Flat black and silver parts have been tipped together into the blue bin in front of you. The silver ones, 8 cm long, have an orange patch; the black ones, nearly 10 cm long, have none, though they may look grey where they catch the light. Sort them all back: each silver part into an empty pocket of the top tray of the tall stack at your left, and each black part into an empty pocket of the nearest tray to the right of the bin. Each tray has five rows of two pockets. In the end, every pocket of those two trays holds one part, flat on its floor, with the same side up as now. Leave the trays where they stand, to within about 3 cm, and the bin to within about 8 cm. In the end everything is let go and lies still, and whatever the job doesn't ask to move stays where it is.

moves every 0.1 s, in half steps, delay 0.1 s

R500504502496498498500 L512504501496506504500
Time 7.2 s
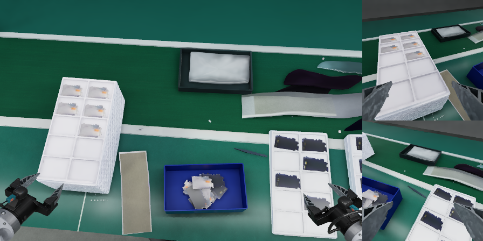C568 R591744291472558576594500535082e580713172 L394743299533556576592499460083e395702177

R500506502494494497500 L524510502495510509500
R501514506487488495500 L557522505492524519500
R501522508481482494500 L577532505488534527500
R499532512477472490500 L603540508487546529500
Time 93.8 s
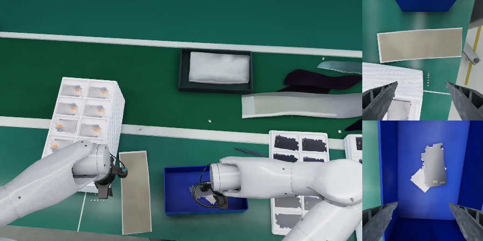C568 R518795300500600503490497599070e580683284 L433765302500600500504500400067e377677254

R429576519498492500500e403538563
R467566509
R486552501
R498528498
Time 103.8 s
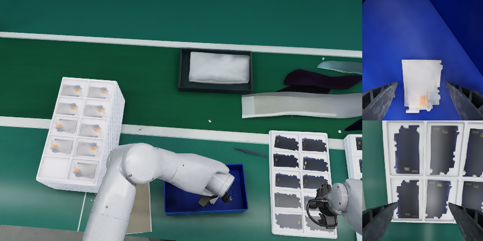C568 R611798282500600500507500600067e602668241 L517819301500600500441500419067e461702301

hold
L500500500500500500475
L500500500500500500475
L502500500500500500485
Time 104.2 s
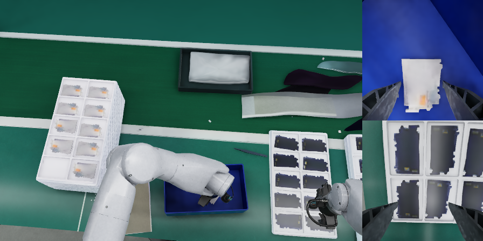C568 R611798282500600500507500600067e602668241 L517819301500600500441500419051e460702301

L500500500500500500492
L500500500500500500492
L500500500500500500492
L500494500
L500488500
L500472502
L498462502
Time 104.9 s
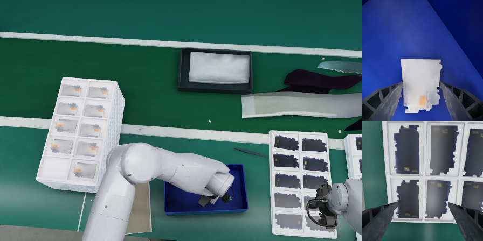C568 R611798282500600500507500600067e602668241 L517817301500600500441500419051e459700301

L485442507
L469426509500496500490
L441412516502492500490
L419406516502492500490
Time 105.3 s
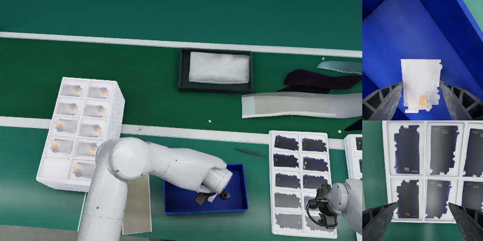C568 R611798282500600500507500600067e602668241 L511804301500600499443500418051e450689301

L399410519502488500490
L391416520500486500490
L381424519500486500490
L379430519502486500490
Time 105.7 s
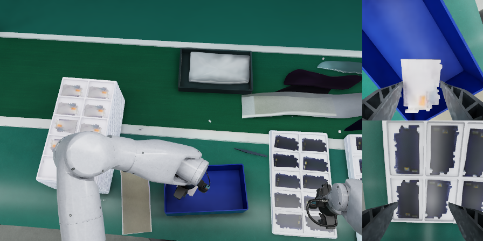C568 R611798282500600500507500600067e602668241 L489787305500600499450499413051e430675297

L375436518502486500490
L373440518500486500490
L369446516500484500490
L369448518502484498490
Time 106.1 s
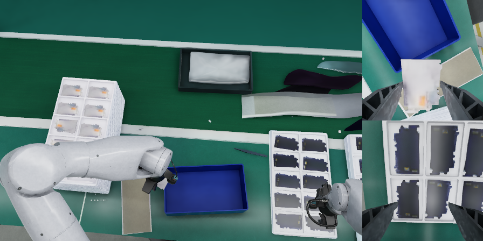C568 R611798282500600500507500600067e602668241 L463776308499600499458499409051e408665284

L369454516502482498490
L369458516502482500490
L369462516500482500490e415516405
L367466518502482498490e421530407
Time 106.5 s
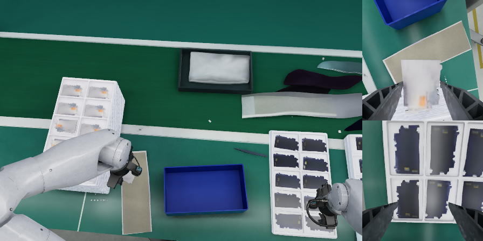C568 R611798282500600500507500600067e602668241 L436768310498600499468498405051e391663266

L367474518502482496490
L367478516502482498490
L365486519502482498490
L367492518502482498490
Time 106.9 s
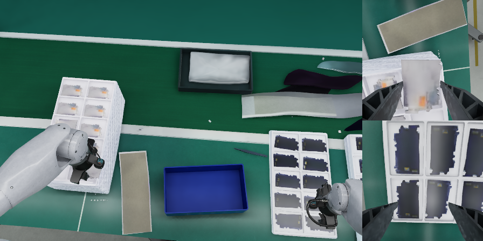C568 R611798282500600500507500600067e602668241 L409764313500600499478499402051e380669251

L371510518502482500490
L375524518502482500490
L404546509500486498490
L432558506500490500490
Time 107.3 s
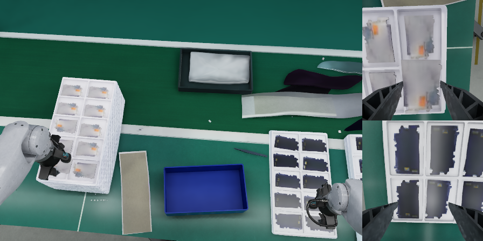C568 R611798282500600500507500600067e602668241 L385768317500600500489500401051e376675246

L466558501
L486546499
L498530498
L500522498
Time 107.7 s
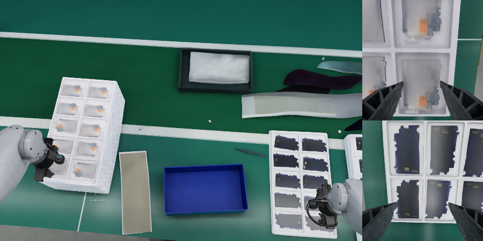C568 R611798282500600500507500600067e602668241 L380778317500600499491499400051e375679248

L500510502
L498504502
hold
hold
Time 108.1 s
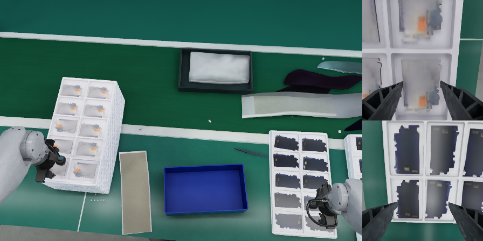C568 R611798282500600500507500600067e602668241 L380779317500600499491499400051e375679249

hold
L500498502500500500514
L500498500500500500508
L500492500
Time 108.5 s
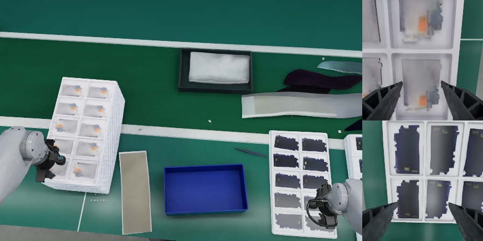C568 R611798282500600500507500600067e602668241 L380779317500600499491499400060e375679249

L500488500
L502478500
L502468500
L507450509502502500524
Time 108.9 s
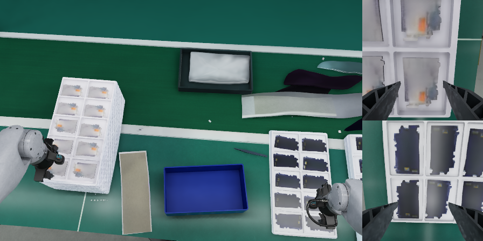C568 R611798282500600500507500600067e602668241 L380775317500600499491499400059e375678248

L511438515502502500524
L518428522502500500514
L523426530
L517444527
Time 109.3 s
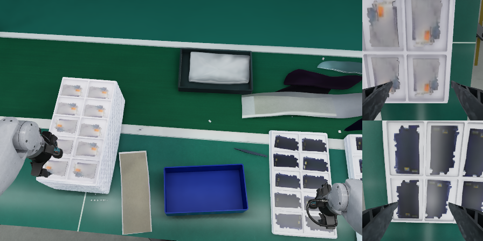C568 R611798282500600500507500600068e602668241 L384762321501600500491500400081e377674248

L510466517
L505486506
L500494502e508486503
Le506488501
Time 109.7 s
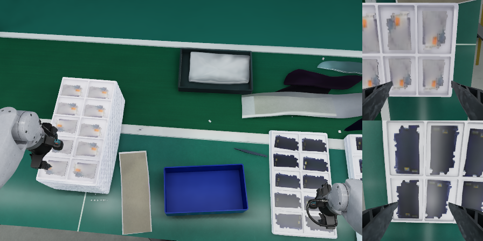C568 R611798282500600500507500600068e602668241 L385758323501600500491500400081e378671250

hold
hold
hold
hold
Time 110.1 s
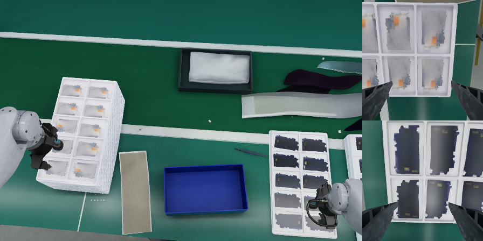C568 R611798282500600500507500600068e602668241 L385758323500600500491500400081e379670250

hold
hold
hold
hold
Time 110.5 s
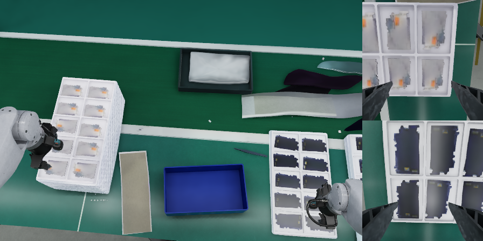C568 R611798282500600500507500600068e602668241 L385758323500600500491500400081e379669250

hold
hold
hold
hold
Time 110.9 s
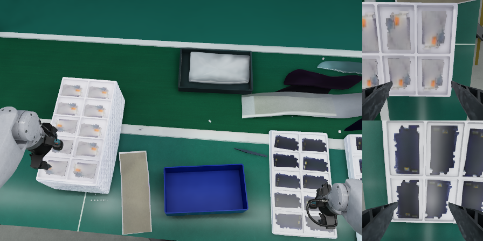C568 R611798282500600500507500600068e602668241 L385758323500600500491500400081e379669250

hold
hold
hold
hold
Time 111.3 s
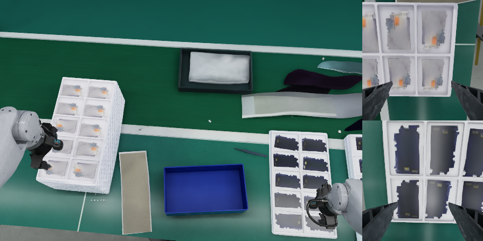C568 R611798282500600500507500600068e602668241 L385758323500600500491500400081e379669250

done
